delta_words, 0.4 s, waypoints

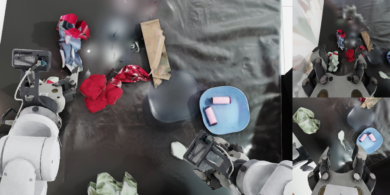R 137 1003 96, -47 82 33, 58 0 82, 71. L -197 910 279, 4 55 84, 100 0 -4, 83. Camera 1129, 0 97 23, 100 0 0

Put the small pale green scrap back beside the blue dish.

done
